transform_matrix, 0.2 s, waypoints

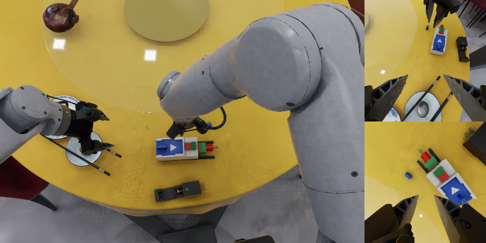R 395 -52 91, 9 -5 -99, -63 77 -9, 34. L 402 179 128, 4 -51 -86, -100 -10 1, 81. Camera 104 19 856, 37 -7 -93, -19 -98 0
right matrix: -0.772 -0.630 0.086 0.395 -0.635 0.771 -0.052 -0.052 -0.033 -0.094 -0.995 0.091; gripper: 0.034
left matrix: 0.090 -0.995 0.039 0.402 -0.852 -0.097 -0.515 0.179 0.516 0.013 -0.857 0.128; gripper: 0.081

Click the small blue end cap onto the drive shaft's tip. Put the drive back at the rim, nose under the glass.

right matrix: -0.535 -0.844 0.039 0.406 -0.842 0.529 -0.109 -0.086 0.071 -0.091 -0.993 0.090; gripper: 0.035
left matrix: -0.013 -1.000 -0.028 0.380 -0.834 0.026 -0.551 0.121 0.552 0.016 -0.834 0.120; gripper: 0.083
